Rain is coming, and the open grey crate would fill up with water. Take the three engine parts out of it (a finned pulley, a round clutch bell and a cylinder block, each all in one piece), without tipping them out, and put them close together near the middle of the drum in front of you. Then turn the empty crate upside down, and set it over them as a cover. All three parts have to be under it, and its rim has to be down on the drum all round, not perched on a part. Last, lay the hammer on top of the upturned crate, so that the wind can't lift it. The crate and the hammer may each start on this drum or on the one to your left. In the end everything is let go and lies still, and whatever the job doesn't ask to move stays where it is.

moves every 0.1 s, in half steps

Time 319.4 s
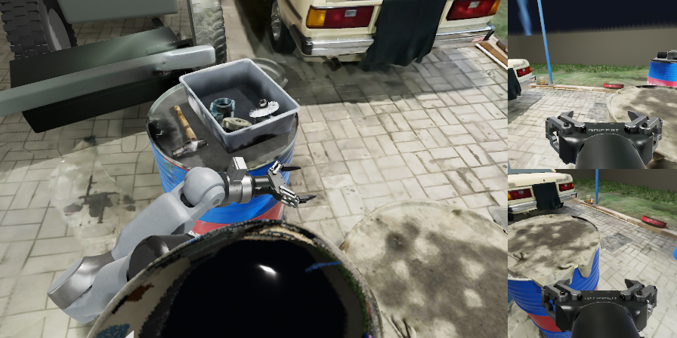C549 R624677204547558567581500442102e503642130 L536675389592525531531502405102e398684314

L487498518508502509488
L476496538515506516488
L456496569525510528491e449410582
L443494590534512537500e443382593
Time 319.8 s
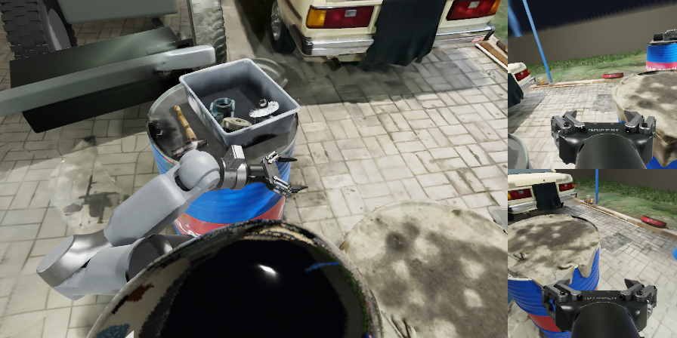C549 R624677204547558567581500442102e503642130 L531674395590532529525516404090e394676322

L435490604538512544500
L430490609539512545500
L430486611538512547500
L429486613532510550500e500402574
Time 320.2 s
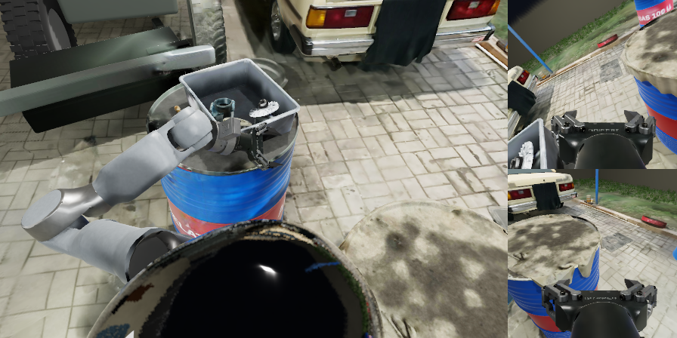C549 R624677204547558567581500442102e503642130 L516672418577555533501550414090e389653341

L430486611529510552500e511406574
L429490610528510554500
L430492609522506554500
L432494607518504555500
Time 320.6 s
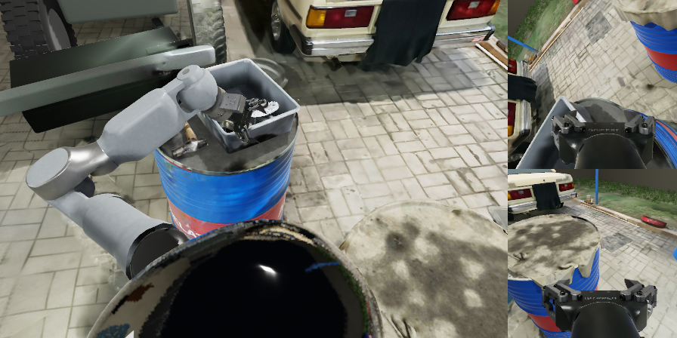C549 R624677204547558567581500442102e503642130 L502670440552575540471560425090e395637356

L433498606515508558500
L432502607513508558500
L430506609508508557500
L430510609504510558500
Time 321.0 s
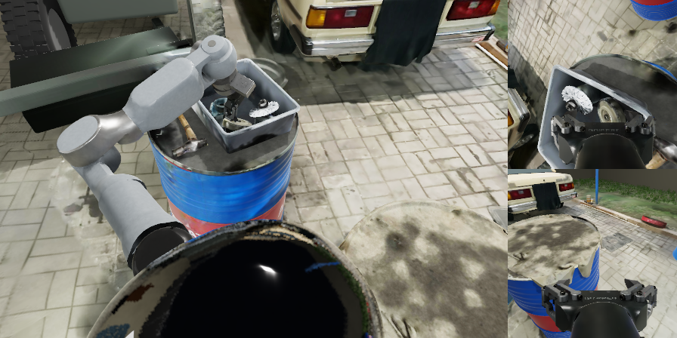C549 R624677204547558567581500442102e503642130 L488671462519587545441547434090e408629371

L427512609498512558500
L426512607496512558500
L426512604494510554500
L429510596493510552500
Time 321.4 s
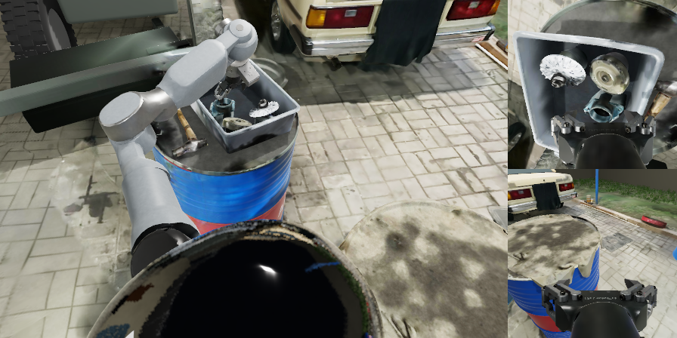C549 R624677204547558567581500442102e503642130 L475673483487589543420516443090e427623383

L436500578494506542500
L449506556496502530500
L469504531499500516500
L486502508e511488503
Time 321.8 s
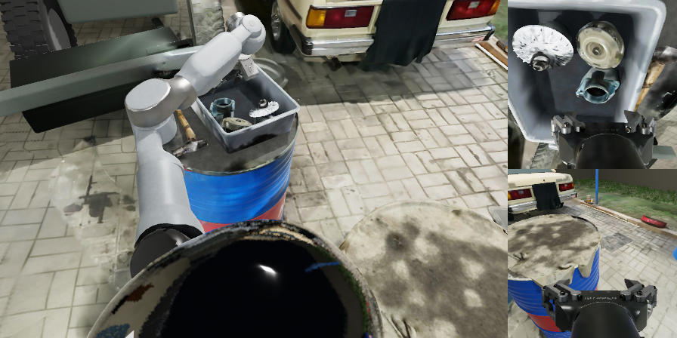C549 R624677204547558567581500442102e503642130 L468674492473587541417500445090e438619387

L496500501e503490500
hold
hold
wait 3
L500514503
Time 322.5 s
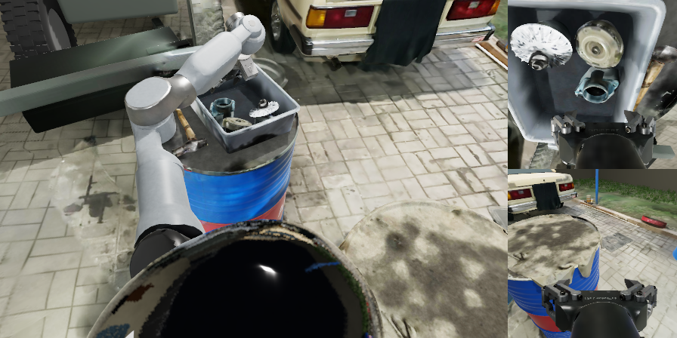C549 R624677204547558567581500442102e503642130 L468674493472587541417500445090e438618387

L501526504
L500544503
L501556504
L497564508
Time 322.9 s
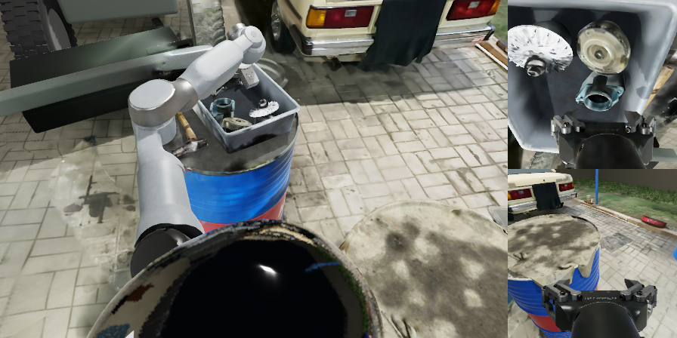C549 R624677204547558567581500442102e503642130 L468681494473587542417501445090e439619388

L493566513
L489554514e516494504
L487542513e517492503
L487524513
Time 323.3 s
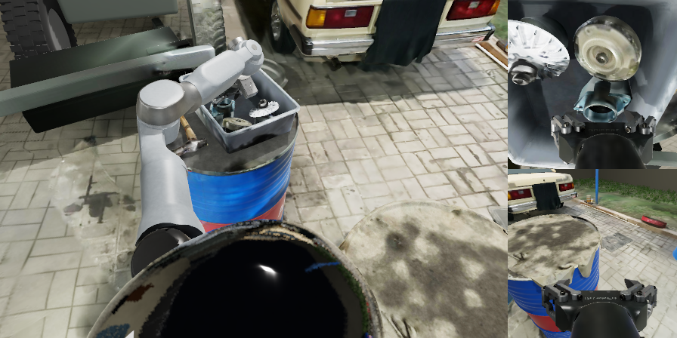C549 R624677204547558567581500442102e503642130 L467693497473587542417500445090e442619388

L489520508
L493512504
L496504501
hold
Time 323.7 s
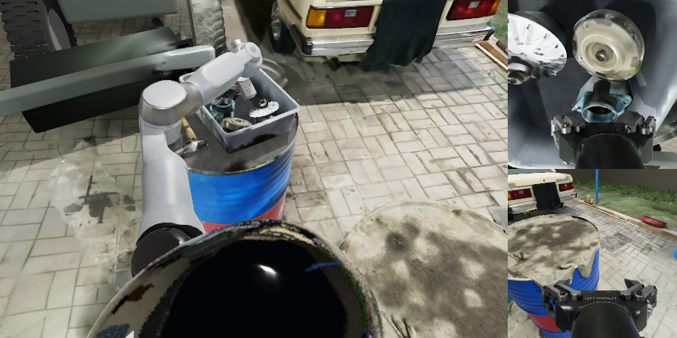C549 R624677204547558567581500442102e503642130 L466695498472587541417500444090e442619389

hold
hold
L501502499500500500460
L501502499500500500460
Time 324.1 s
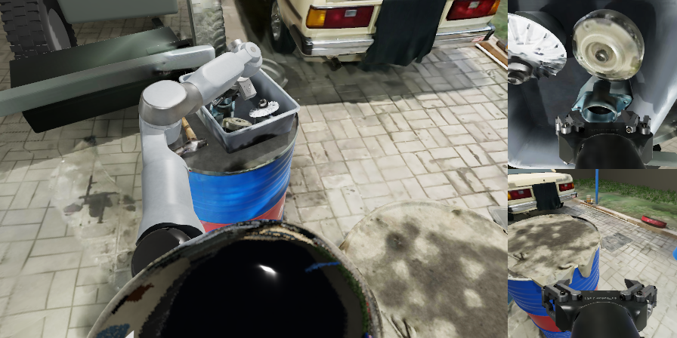C549 R624677204547558567581500442102e503642130 L466695498472587541417500444079e442619389

L500502500500500500460
L499502499499500501460
L499502499499500501460
L499502499500500500460
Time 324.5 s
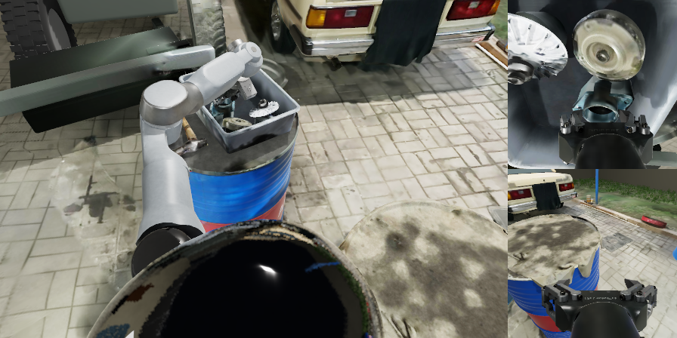C549 R624677204547558567581500442102e503642130 L466695498472587542417500444068e443619389

L499484499
L499464501
L501426507
L503398514
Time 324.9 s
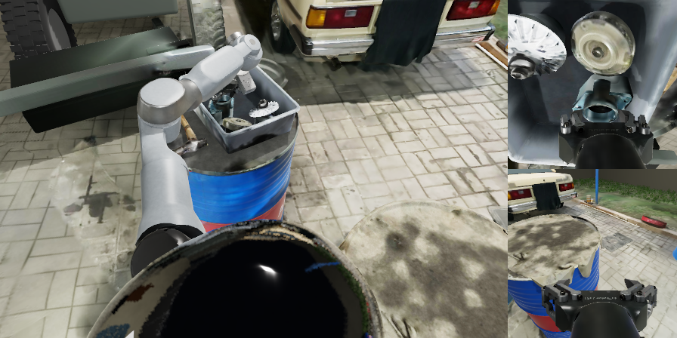C549 R624677204547558567581500442102e503642130 L465687497472587540417498445067e443617388

L507368518
L510352518
L517356511504502499490e533438496
L524372502504504499490e528438492
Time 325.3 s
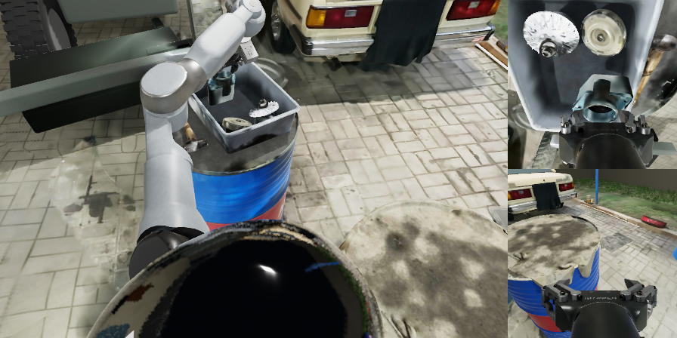C549 R624677204547558567581500442102e503642130 L468665498473587540416499446067e447609388

L538406482503510500490
L557436463503514497490
L589474440501524499490
L608490427503528500490
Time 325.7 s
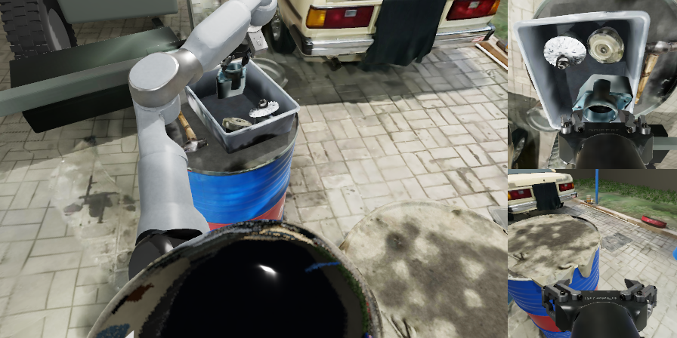C549 R624677204547558567581500442102e503642130 L478653491477587543412499453067e444602386

L618504414503532500490
L621504411503534500490
L622504410503534500490
L621502411504534499490e500466489
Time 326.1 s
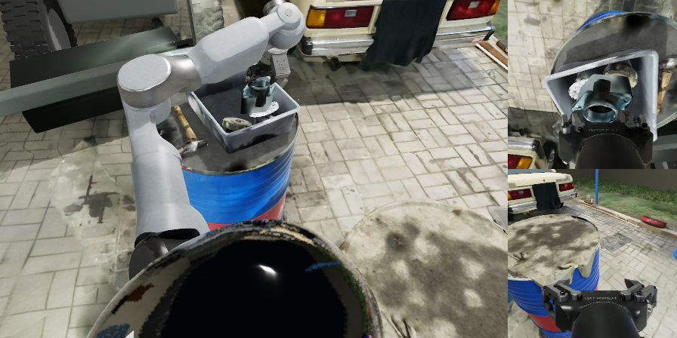C549 R624677204547558567581500442102e503642130 L500657473486587547404498474067e439601384

L618502411504532499490e509454486
L616498413506532500490
L615502411504532499490
L618504409501532499490
